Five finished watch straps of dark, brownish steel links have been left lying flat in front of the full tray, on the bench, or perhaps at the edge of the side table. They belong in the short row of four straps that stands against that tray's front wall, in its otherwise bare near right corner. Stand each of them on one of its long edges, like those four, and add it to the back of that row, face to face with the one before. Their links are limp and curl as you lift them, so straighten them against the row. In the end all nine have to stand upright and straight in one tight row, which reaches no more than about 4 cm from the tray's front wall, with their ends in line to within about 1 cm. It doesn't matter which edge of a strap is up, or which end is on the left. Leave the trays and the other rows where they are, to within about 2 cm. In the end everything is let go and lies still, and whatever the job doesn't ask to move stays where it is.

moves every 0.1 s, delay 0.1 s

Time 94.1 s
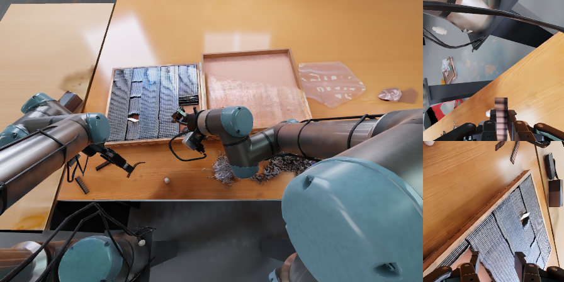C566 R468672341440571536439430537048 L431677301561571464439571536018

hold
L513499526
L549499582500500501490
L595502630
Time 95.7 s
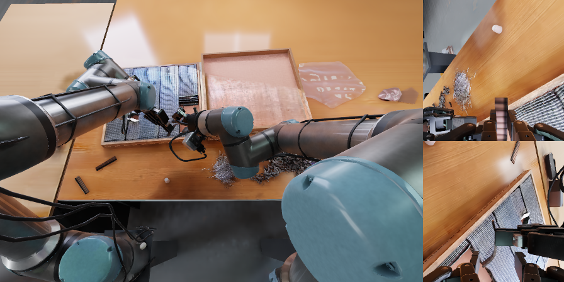C566 R469672341440571536439430537048 L461678339560571464439570536018

L496500496
L497499497
L498499498
hold
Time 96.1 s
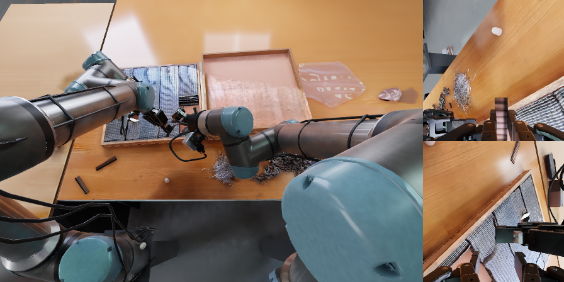C566 R468672341440571536439430537048 L460678339560571464439570536018

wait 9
R497503501 L502498499
R495506502 L504495498
R493508504 L506493496
R492510504 L508490495
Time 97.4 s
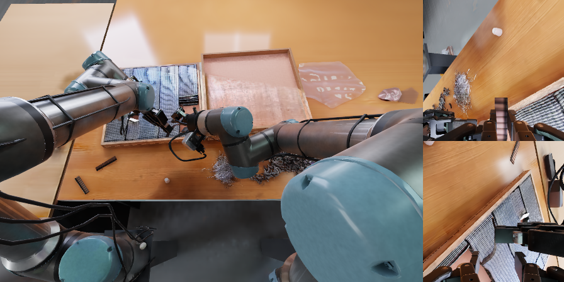C566 R468672341440571537439429537048 L461678338560571464439570536018

R493509504 L507491495
R494509504 L506492495
R494508504 L506493495
R496506503500500500460 L504495496
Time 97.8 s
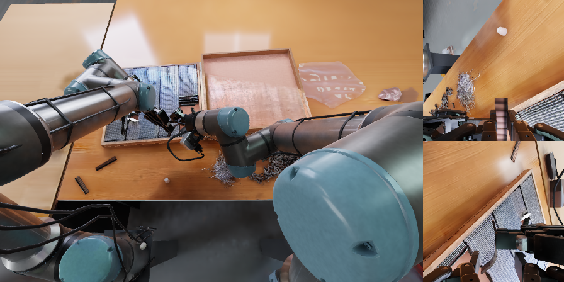C566 R466674342440571537439429537048 L462676338560571464439570536018

R497505502500500500460 L503496497
R498503501500500500460 L501497498
R499502500 L500498498
R500502500500500500466 L500499498
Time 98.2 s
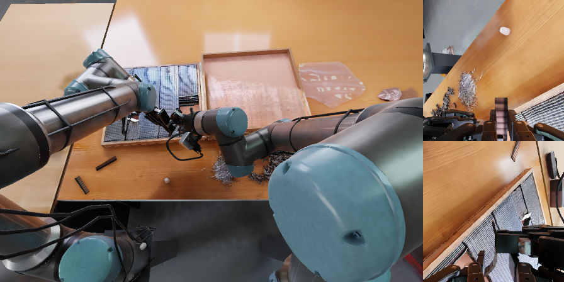C566 R465675342440571537439429536027 L463675337560571464439570536018

R500502500500500500481
R500502500500500500492
R500501500500500500492
hold
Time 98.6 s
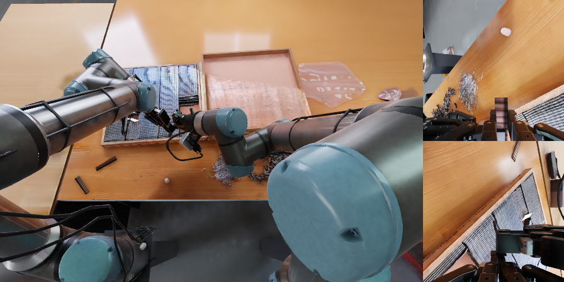C566 R465675342440571537439429536004 L463674337560571464439570536018

hold
hold
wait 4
L499500501500500499525
L499499501500500499525
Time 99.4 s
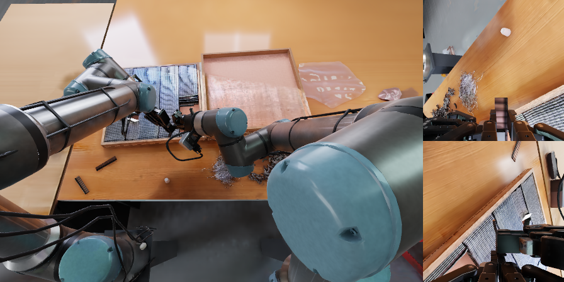C566 R465675342440571537439429536004 L463674337560571464439570536018

L497498501500500499525
L496497502500500499525
L495496503500500500522
L495495503500500500505
